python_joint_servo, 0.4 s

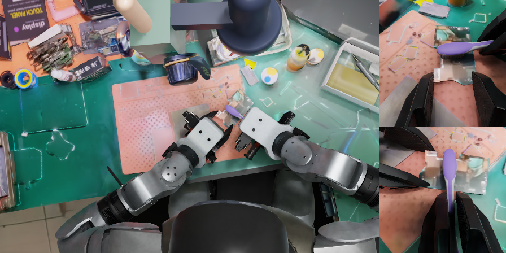R joints -19 -46 45 -41 47 51 -15, 189 -16 18, 42 58 -70, 81 -58 1, 7. L joints 1 47 -41 -40 -30 34 14, 191 30 12, 60 -54 -59, -68 -73 -2, 35. Camera 154 -12 865, 3 13 -99, 0 -99 -13
right.servo_j([-0.325, -0.805, 0.789, -0.721, 0.824, 0.886, -0.266])
right.gripper.move(0.007)
left.servo_j([0.016, 0.820, -0.723, -0.705, -0.530, 0.597, 0.249])
left.gripper.move(0.035)

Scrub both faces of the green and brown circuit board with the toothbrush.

right.servo_j([-0.343, -0.855, 0.759, -0.675, 0.835, 0.845, -0.157])
right.gripper.move(0.000)
left.gripper.move(0.000)
